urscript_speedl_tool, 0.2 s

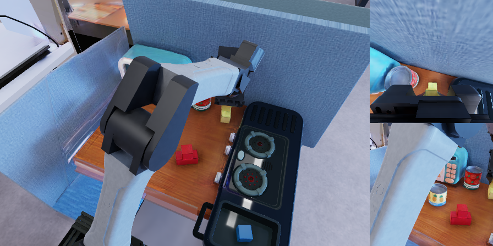R 128 533 495, 10 75 65, 99 0 -15, 25. Camera 592, 0 79 62, 100 0 0

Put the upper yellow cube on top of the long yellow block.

speedl(in_tool([0.007, 0.009, 0.025, 0.00, 0.03, -0.03]), a=5)
rq_move(205)
